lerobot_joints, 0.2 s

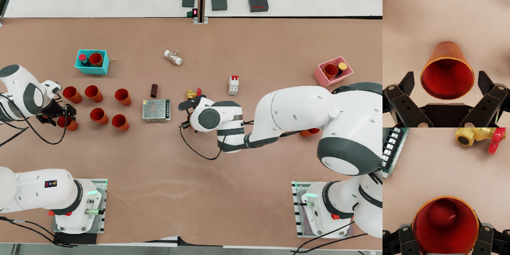R joints 59 32 0 -117 -43 162 74, 344 32 44, 34 15 -93, 40 -92 -1, 66. L joints 11 -2 8 -159 1 147 -1, 325 633 67, -15 -4 -99, 30 -95 0, 89. Camera -39 29 1061, 32 2 -95, 1 -100 -1
{"right_j1.pos": 58.5, "right_j2.pos": 32.4, "right_j3.pos": -0.4, "right_j4.pos": -116.6, "right_j5.pos": -42.6, "right_j6.pos": 162.1, "right_j7.pos": 73.7, "right_grip.pos": 75, "left_j1.pos": 10.6, "left_j2.pos": -1.9, "left_j3.pos": 8.4, "left_j4.pos": -158.6, "left_j5.pos": 1.0, "left_j6.pos": 147.0, "left_j7.pos": -1.0, "left_grip.pos": 100}

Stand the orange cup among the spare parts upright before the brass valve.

{"right_j1.pos": 58.9, "right_j2.pos": 34.2, "right_j3.pos": -0.9, "right_j4.pos": -114.7, "right_j5.pos": -42.8, "right_j6.pos": 162.2, "right_j7.pos": 74.0, "right_grip.pos": 31, "left_j1.pos": 10.6, "left_j2.pos": -0.6, "left_j3.pos": 8.3, "left_j4.pos": -157.8, "left_j5.pos": -0.1, "left_j6.pos": 146.6, "left_j7.pos": -0.3, "left_grip.pos": 100}
